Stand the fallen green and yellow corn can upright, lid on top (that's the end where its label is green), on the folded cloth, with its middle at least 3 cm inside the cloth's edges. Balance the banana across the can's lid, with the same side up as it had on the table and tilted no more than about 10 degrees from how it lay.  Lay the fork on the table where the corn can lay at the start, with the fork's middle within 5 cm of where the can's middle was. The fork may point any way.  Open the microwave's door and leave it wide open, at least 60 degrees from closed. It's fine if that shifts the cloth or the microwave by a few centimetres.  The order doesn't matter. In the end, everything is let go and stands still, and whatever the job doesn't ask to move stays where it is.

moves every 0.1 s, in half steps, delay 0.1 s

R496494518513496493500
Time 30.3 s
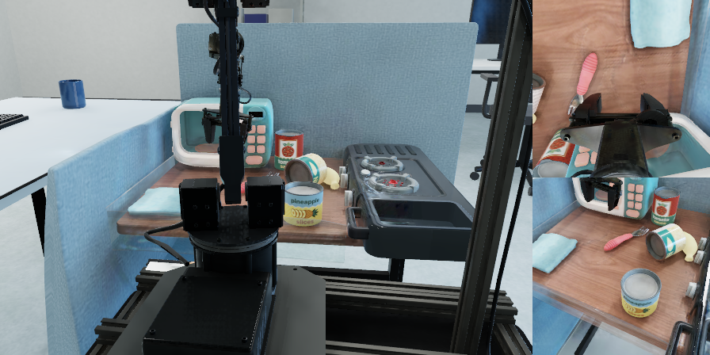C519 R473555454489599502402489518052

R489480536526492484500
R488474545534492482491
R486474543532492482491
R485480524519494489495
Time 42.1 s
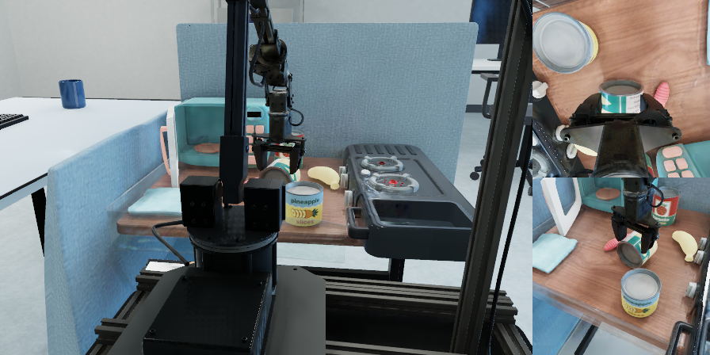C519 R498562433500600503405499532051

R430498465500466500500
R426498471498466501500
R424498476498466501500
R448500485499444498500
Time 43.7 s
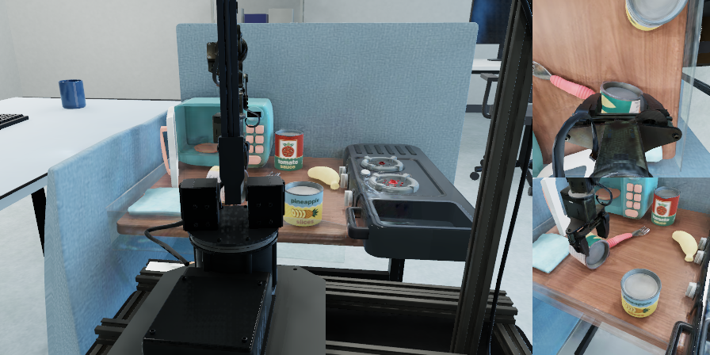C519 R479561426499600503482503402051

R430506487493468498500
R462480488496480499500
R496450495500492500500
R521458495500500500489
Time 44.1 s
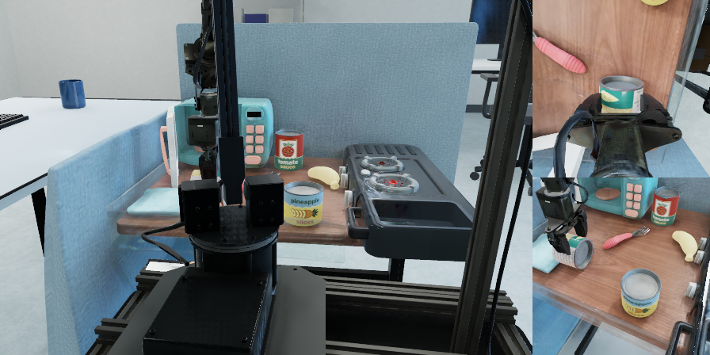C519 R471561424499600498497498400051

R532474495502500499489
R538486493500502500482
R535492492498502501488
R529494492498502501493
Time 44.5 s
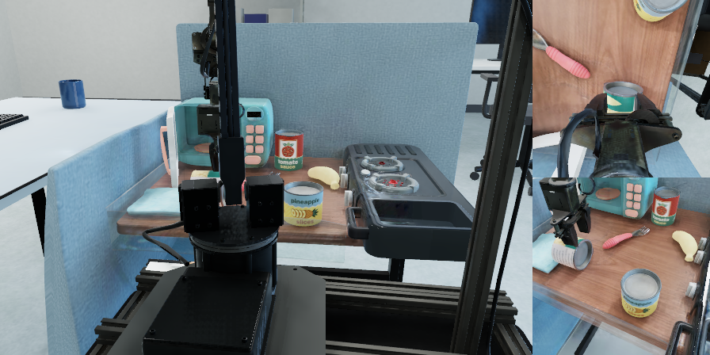C519 R475557424499600500499500400033

R518496491
R514496493497502499488
R514494493497502499489
R516496492498502501494
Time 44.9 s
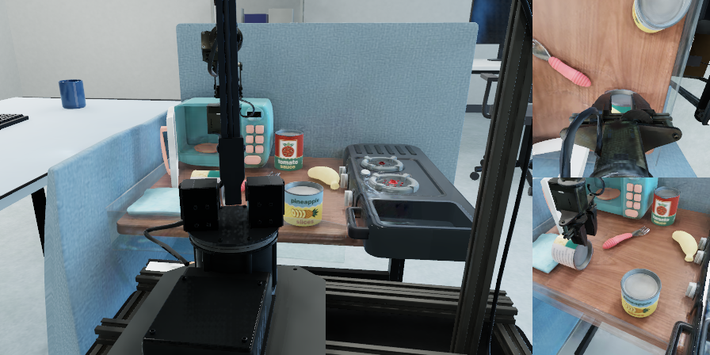C519 R479556424499600500498500400022

R516496492
R518496491
R512496492
R506496492
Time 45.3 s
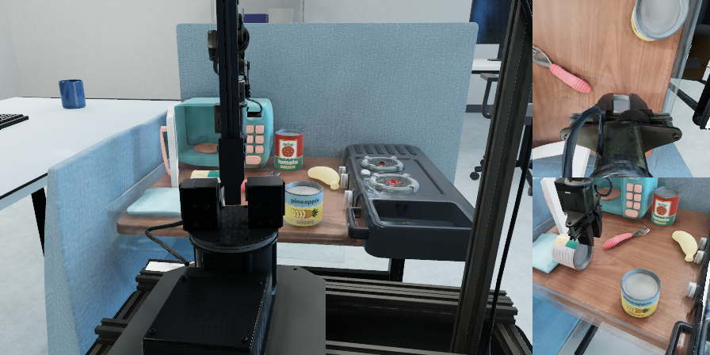C519 R482556424499600500498500400020

R502496493
R500498494
R500498494
R500498494
R501498496
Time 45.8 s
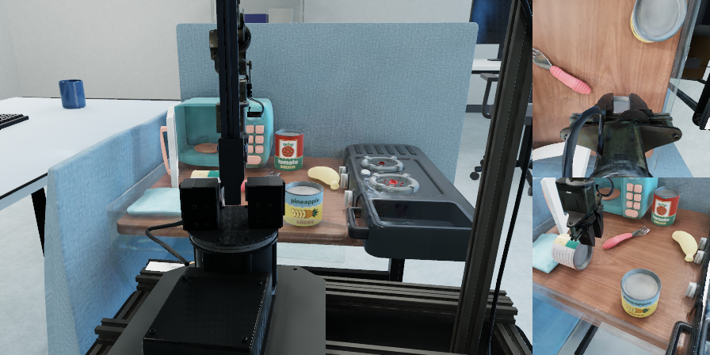C519 R482556423499600500498500400020

hold
hold
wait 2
R489520500500504500500
R478540499500510500500
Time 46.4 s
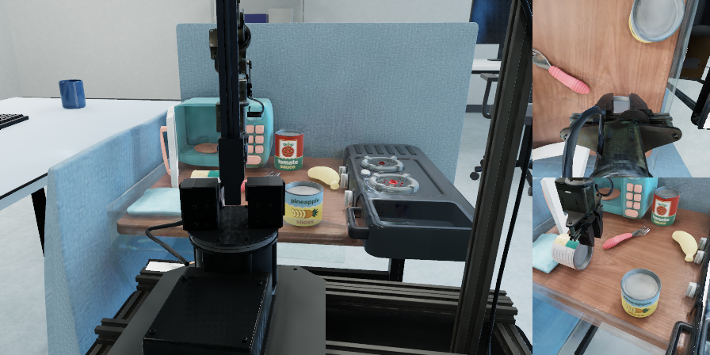C519 R482556423499600499497499400020

R475548501502508499500
R475546501
R473518501
R472488504
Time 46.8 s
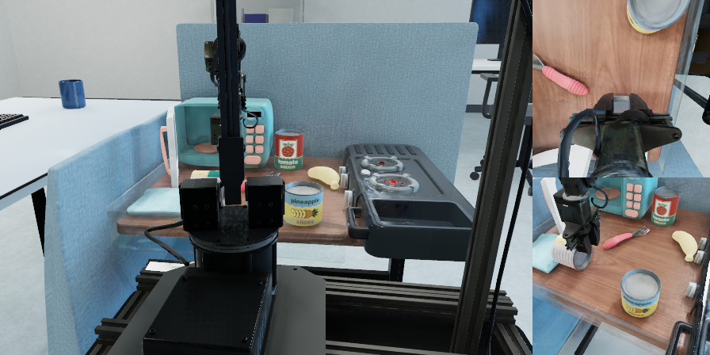C519 R479561423499600502492502400020

R468476505
R464474506
R462476507
R460476508
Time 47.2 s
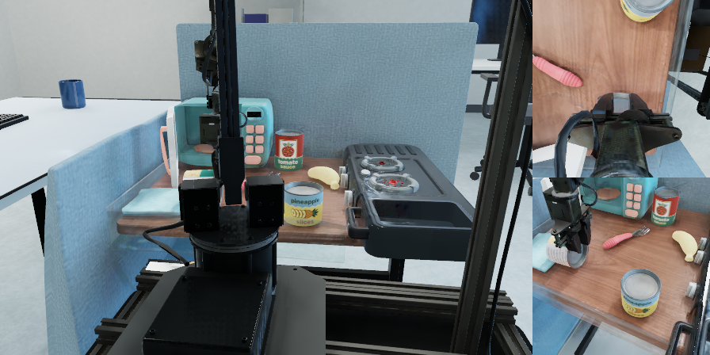C519 R475560422499600498491498400020

R458482508
R458488507500498500500
R455490505
R453492506
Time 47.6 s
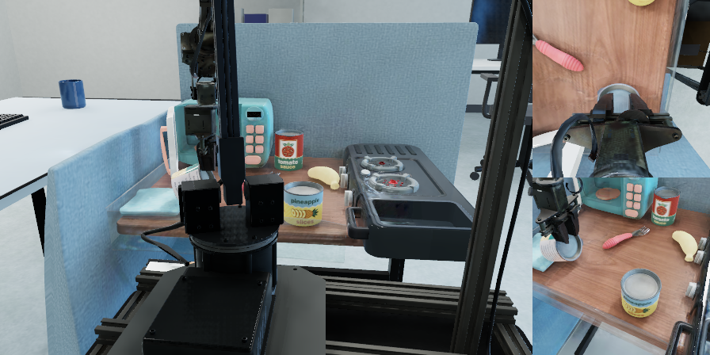C519 R469556423499600498491498400020

R453494506
R453498506
R490494501
R522492496
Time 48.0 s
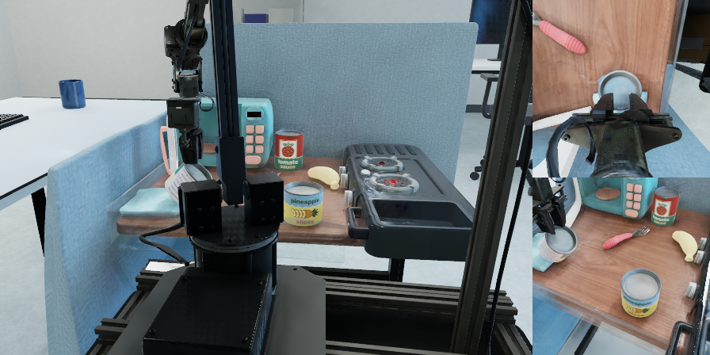C519 R462554424499600500492500400020

R530492500500502500500
R532496501502506499504
R532498499
R530500500
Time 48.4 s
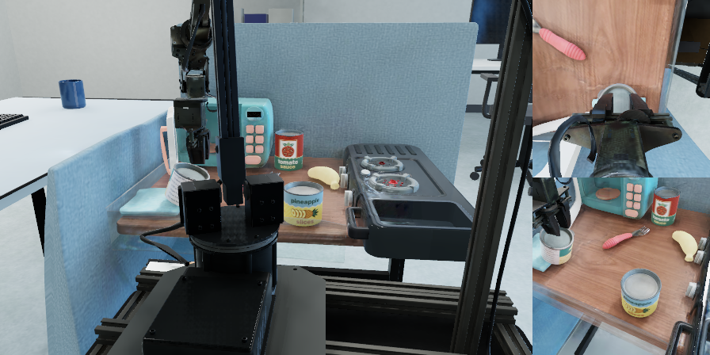C519 R466554423499600498492498400021

R525500504
R520498503
R518500502
R518500502
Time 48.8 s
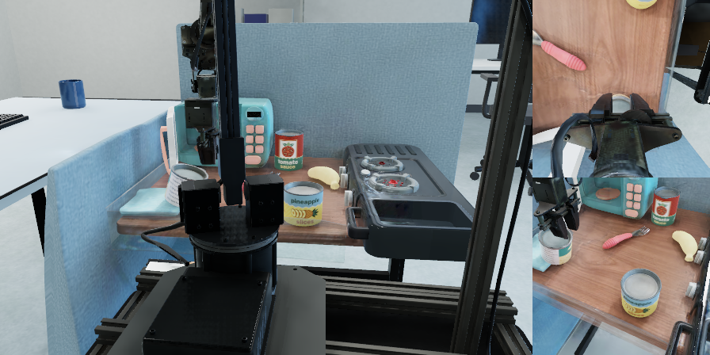C519 R470554423499600498492498400023

R518500504504500501500
R516500503
R510500503
R503500503
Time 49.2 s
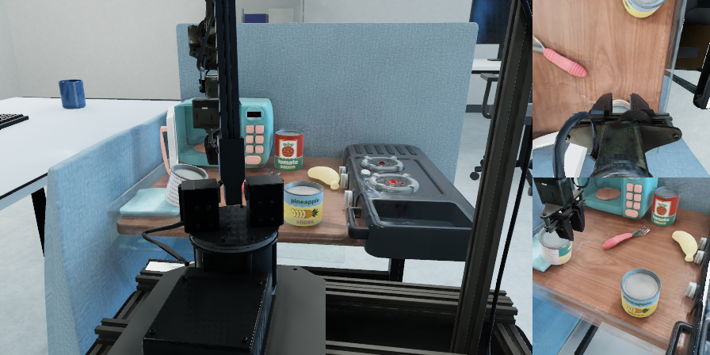C519 R473554423499600498492498400023

R499500504
R499500504
hold
hold
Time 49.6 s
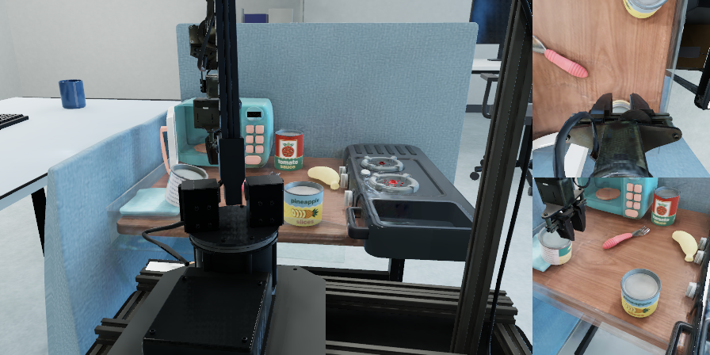C519 R473554423499600499492499400023

R492528507500494500500
R483556512498488501500
R485552505496488499500
R490562495493494498500
R490572495
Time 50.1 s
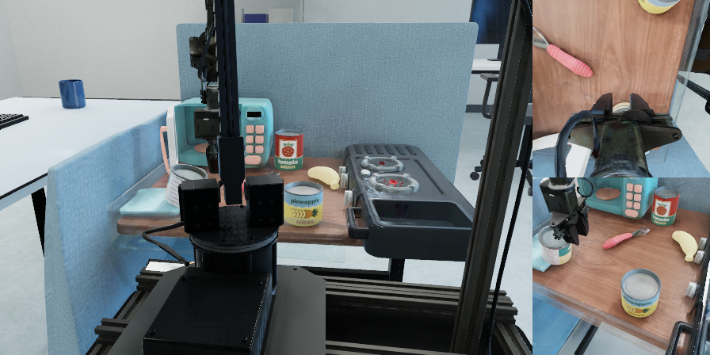C519 R473560426499600503495503400023

R477554495
R463528498494498500500
R454510497
R452506496496498499500
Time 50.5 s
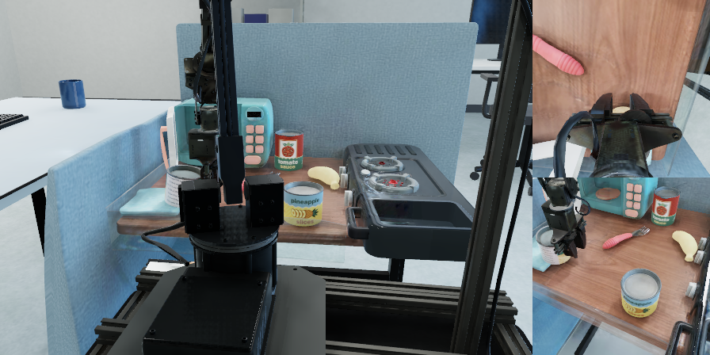C519 R469568425499600501497501400023

R451502498
R449504499
R448504497
R448504497
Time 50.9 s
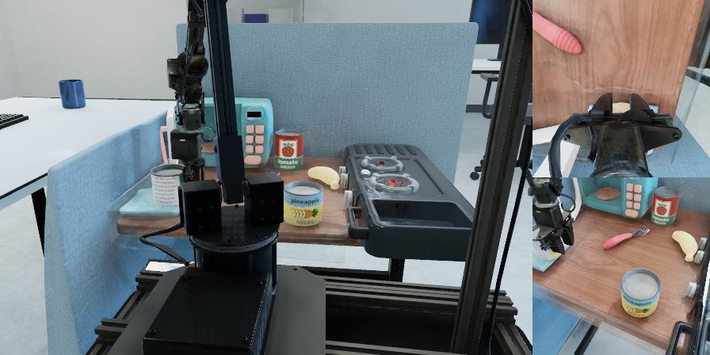C519 R461568426498600501496501400023

R484488497
R518470496497500499500
R526444501
R523426505
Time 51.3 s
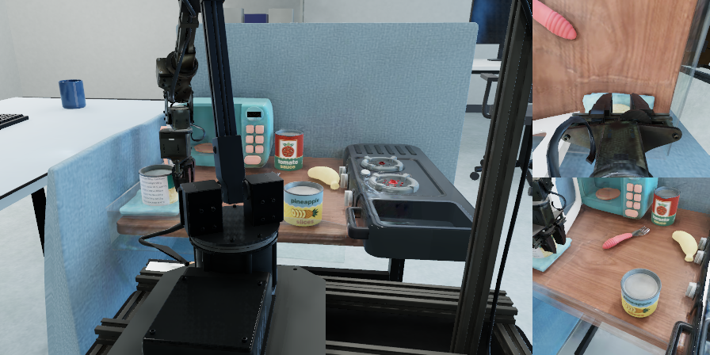C519 R459566424500600498497498400023

R512446509
R503476508
R501496502
hold
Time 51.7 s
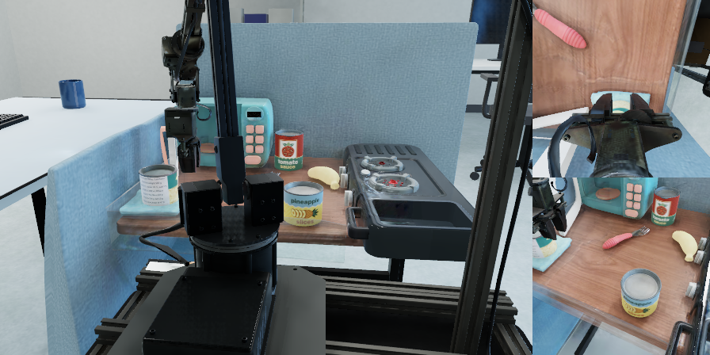C519 R461558425499600499497499400023

hold
R525500517500512500506
R552504532500522500506
R561506535497526499500
R564506537497528499506
R566508536496528501506
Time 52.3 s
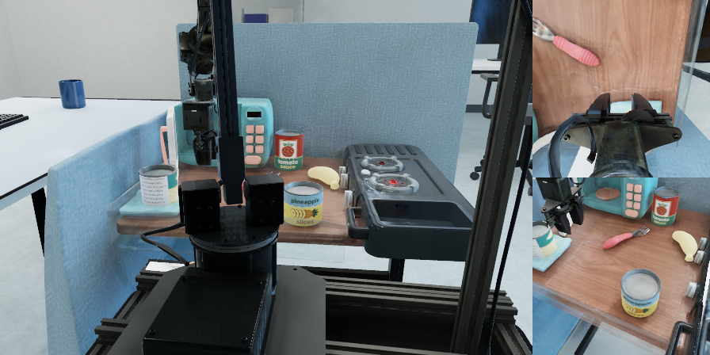C519 R469556431499600501485501401029

R561508534496526501500
R565510534497528499506
R568512535497530499506
R563512533498528501500
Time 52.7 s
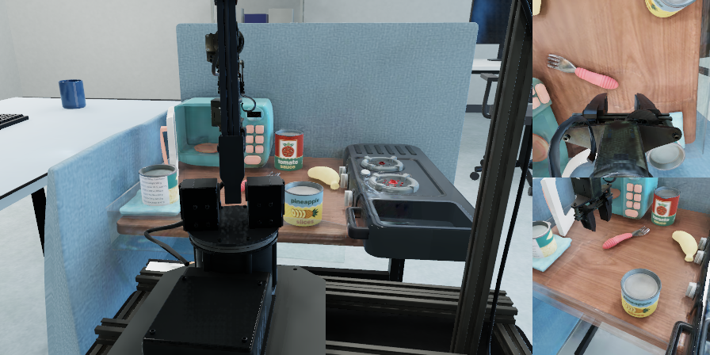C519 R480557438500600502470502405037

R564514530496528501506
R566514532496530499506
R563516528496528501500
R565518528498528501505
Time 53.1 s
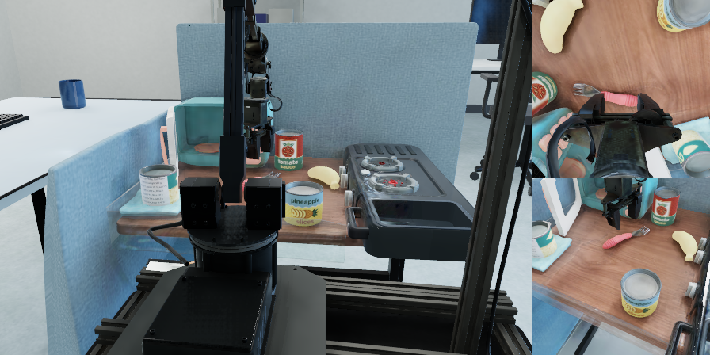C519 R492558445501600502455502411044

R568520529496532501505
R562520525496528501500
R566524523496528501500
R563526522496528501500
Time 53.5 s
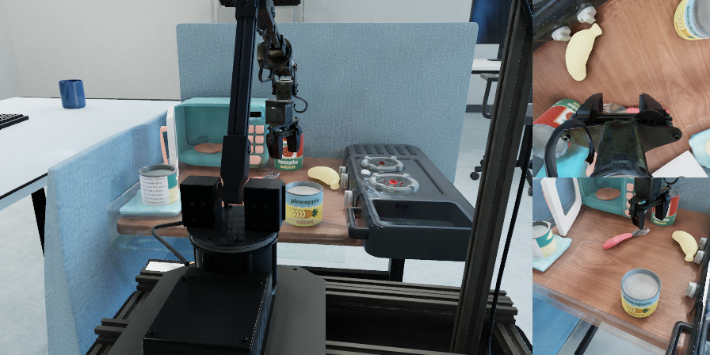C519 R504559451501600502440502420048

R560526519497526503500
R538520510499518503500
R530518506498516501500
R527514510498514501500
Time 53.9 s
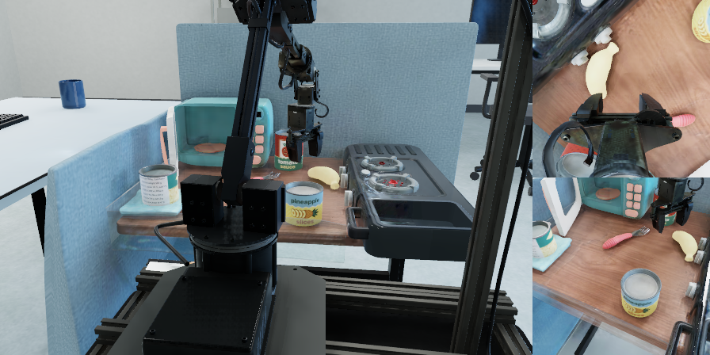C519 R514562454501600501430502429048

R527516510496512501500
R525516506496512501500
R520514503499510503500
R516514503499510503500
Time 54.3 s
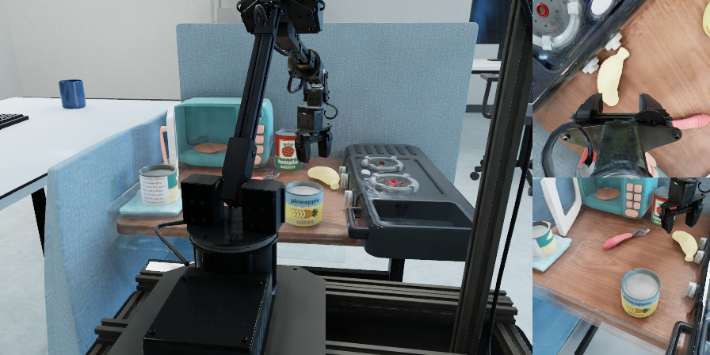C519 R518563456501600501425502434048

R514512504498508501500
R512512504496508501500
R512510504496508501500
R511512502498506501500
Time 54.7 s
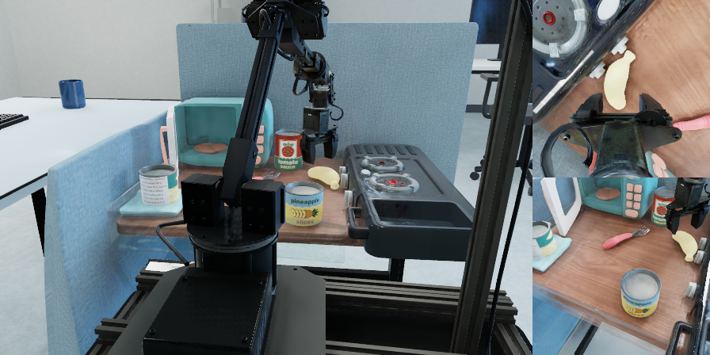C519 R521564457501600501423501437048

R506510500
R502508499
R500506500
R498506501
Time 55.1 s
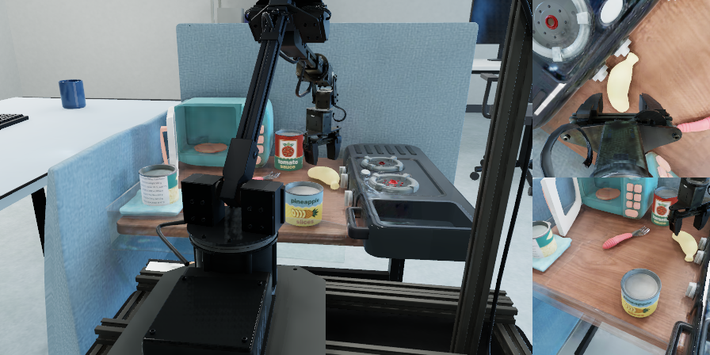C519 R522565457501600501422501438048

R498506501
R500504500
hold
hold
hold
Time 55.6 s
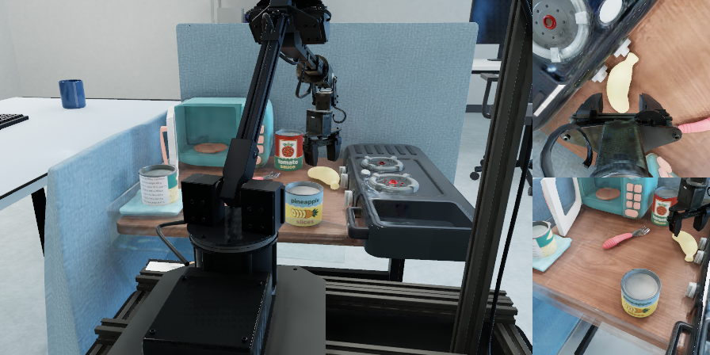C519 R522565457501600500421501438048

R500514500
R500528500
R499536498
R499536498501498502500
R499536496
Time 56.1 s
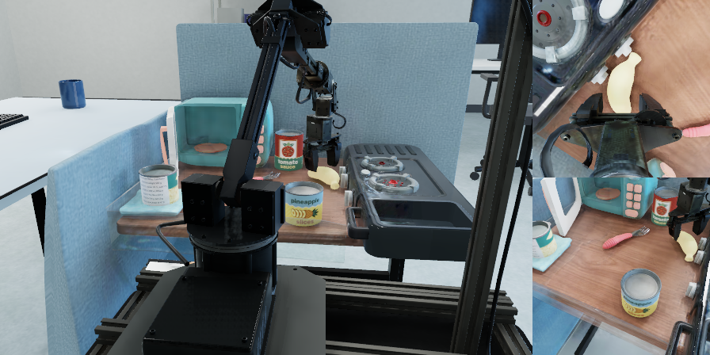C519 R522569458501600501421501438048

R497538497
R499526496498498501460
R497512497498498501460
R497504499500498500465
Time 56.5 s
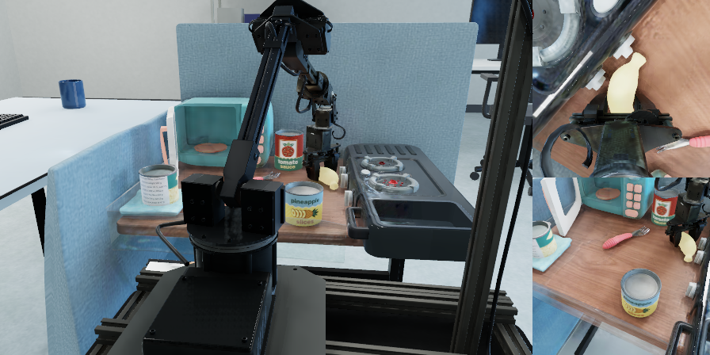C519 R522574458500600501421501438034

R499504498500498500470
R499504498500498500470
R499504498500498500470
R489472498
R480442498500496500490
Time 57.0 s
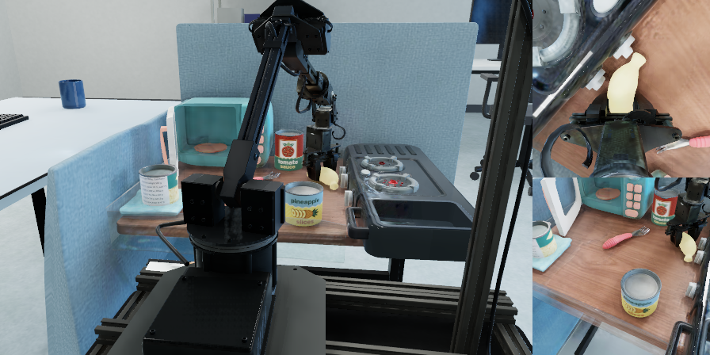C519 R522574458500600500421501438031

R481424500
R487416505506498498490
R489442506506498498490
R491470505
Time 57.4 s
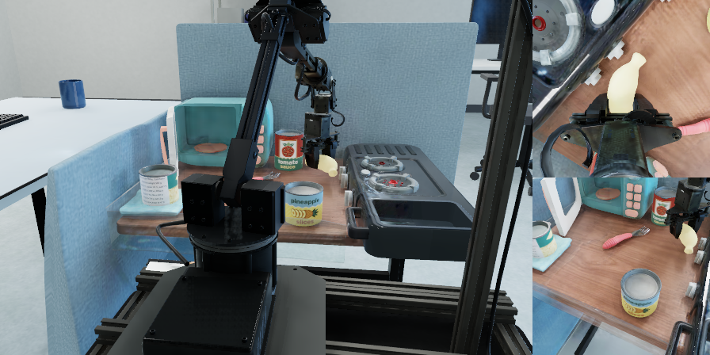C519 R521565456500600498422499438031

R495488504
R497490503
R495490504
R495490504
R495492504
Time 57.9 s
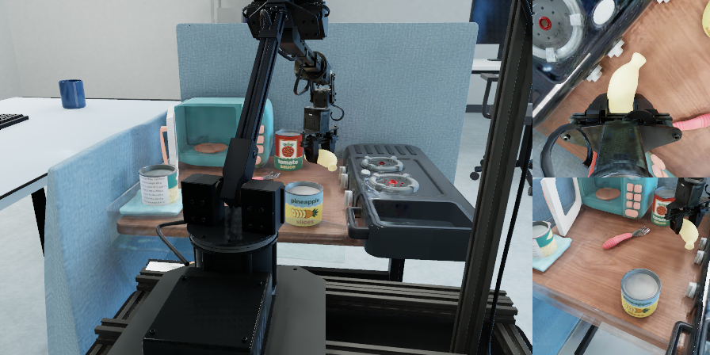C519 R521564456500600499422499438031

R497494503
R499496503
R500496500
hold
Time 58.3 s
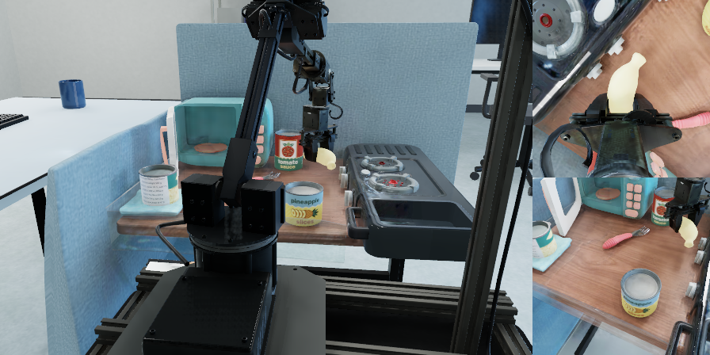C519 R520563456500600499422499437031

hold
hold
hold
R473492490500508500490
R446488479500514500490
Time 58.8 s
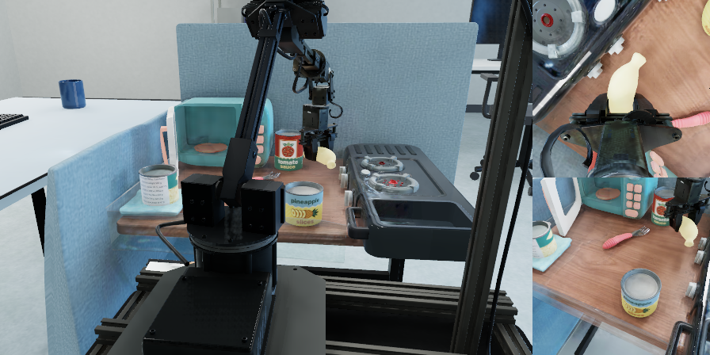C519 R520563456500600499421499439031

R440482481503512501490
R433478486504512501490
R431478480504516499490
R438480480502512499490
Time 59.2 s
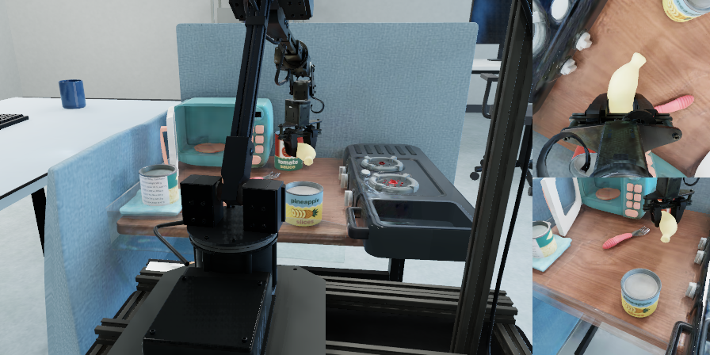C519 R509559452499600499414499449031

R436478480502510499490
R431478478502514499490
R437482478502512499490
R434480477503510501490
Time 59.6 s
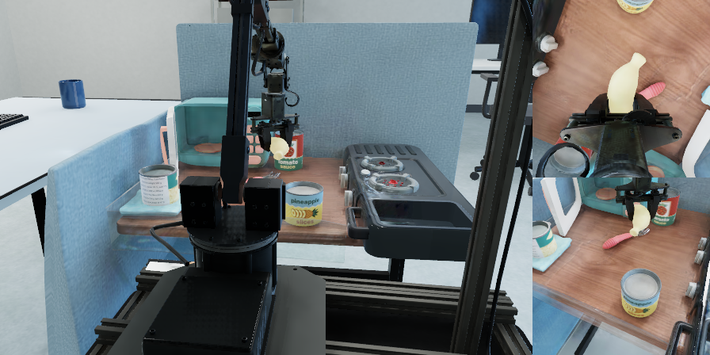C519 R496555448499600499409499459031

R433480473503514501490
R440484475502512499490
R437484473502510499490
R433484467503514501490
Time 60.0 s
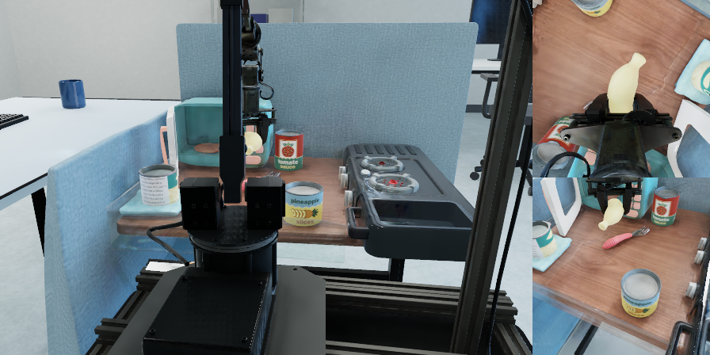C519 R485552443499600499405499469031

R440484468503512501490
R439484466502510499490
R438484463500514500490
R442486463499510498490
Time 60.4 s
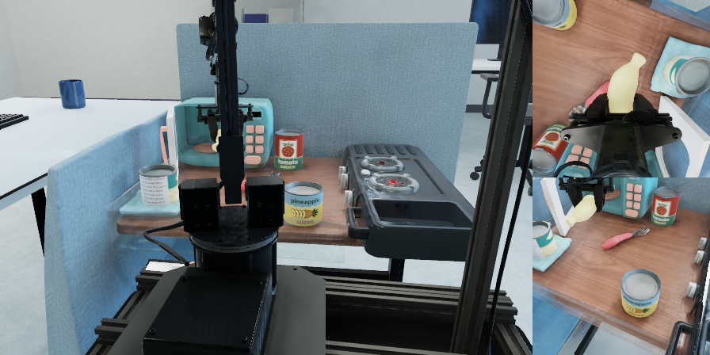C519 R474548437499600499402499481031

R439486465499510498490
R435486460500512500490
R442490461498510501490
R437502472500512500490
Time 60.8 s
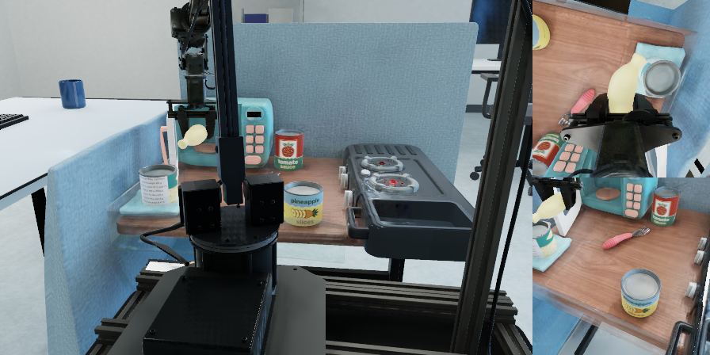C519 R462545431499600500400499492031

R431512478500518500490
R436516482500514500490
R457532498499508498490
R474540511499508498490
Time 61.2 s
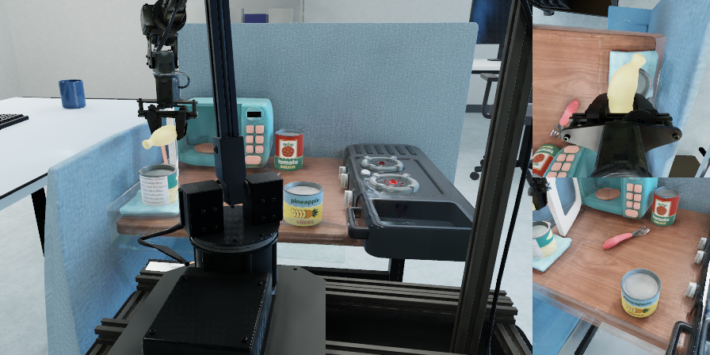C519 R451545427498600501400498505031

R484544514499508498490
R488538515499506498490
R491528512500506500490
R494522508
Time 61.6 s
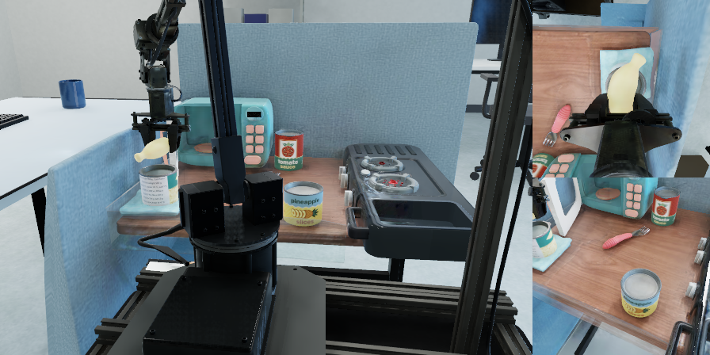C519 R448551428499600500400499510031

R498518505
R499520503
R499522503
R500524500497502499490
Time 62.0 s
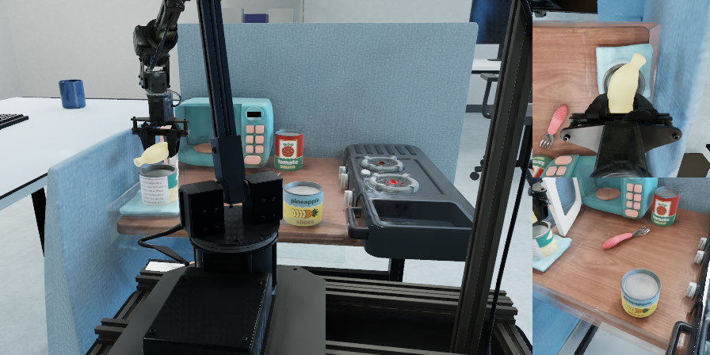C519 R447553430498600501401498511031

R502524499
R501518497497500499517
R501512497497500499517
R501510497499502498515
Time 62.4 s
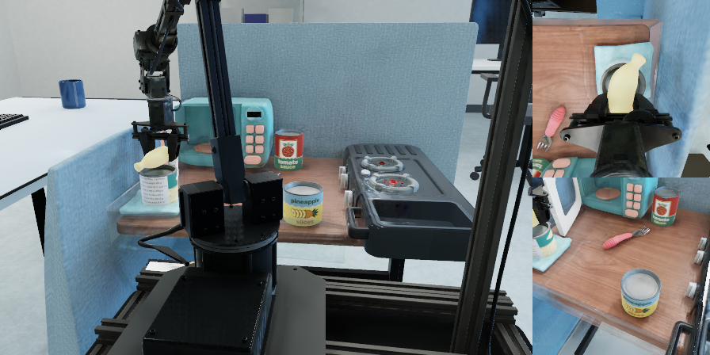C519 R447555430498600501401498511038

R500510500
R501510497
R502510499
R502508499
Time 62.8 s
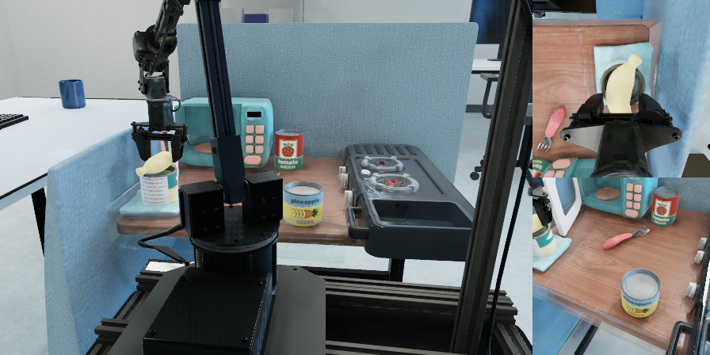C519 R447556430499600501401498511046

R502504499
hold
hold
hold
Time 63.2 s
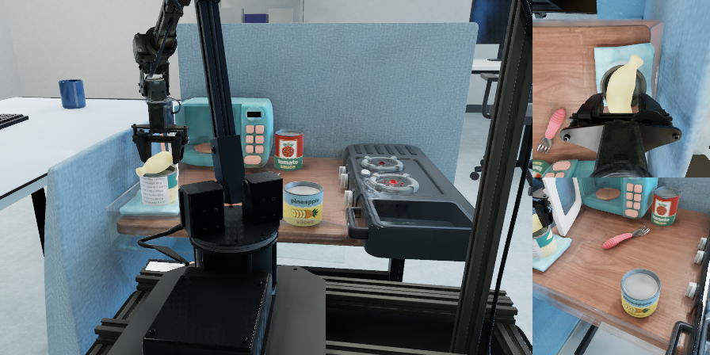C519 R447556430499600501401499511046

hold
R500468500
R499434503503500501500
R524436489501506502500
R546448481503514501500
R548460481503514501500
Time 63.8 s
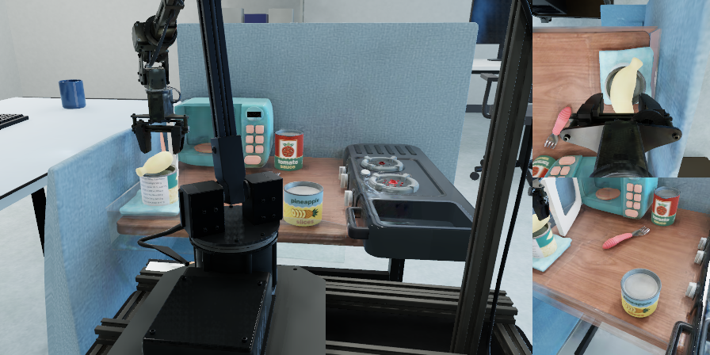C519 R450549427500600499401500513046

R561476498501520502500
R572484517500526500500
R559492517498522501500
R551510529501518502500
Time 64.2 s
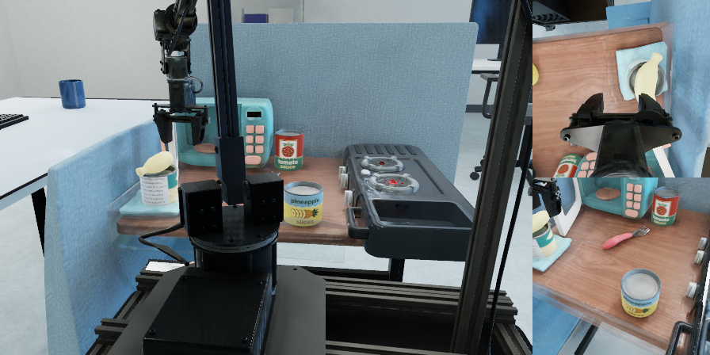C519 R459547428500600499403500524046

R545524543501518502500
R547532549500518500500
R550540546500520500500
R553546543501520502500
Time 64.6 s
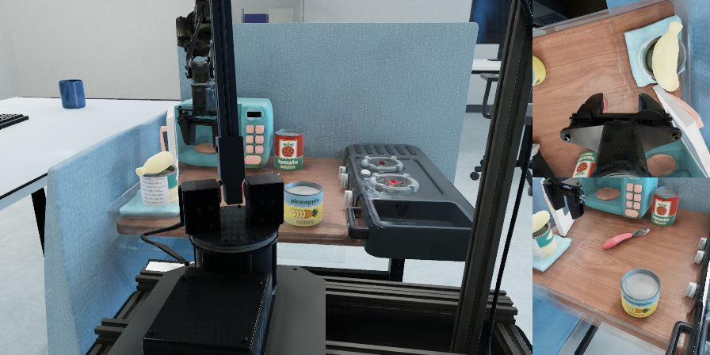C519 R467550434500600500406500535046

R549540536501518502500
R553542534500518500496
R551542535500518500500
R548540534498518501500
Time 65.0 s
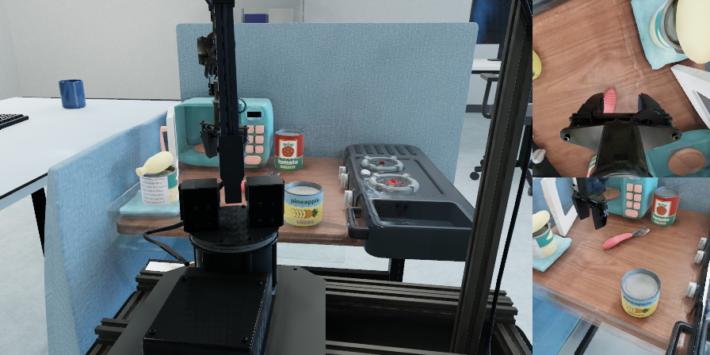C519 R475559441500600501411500545045

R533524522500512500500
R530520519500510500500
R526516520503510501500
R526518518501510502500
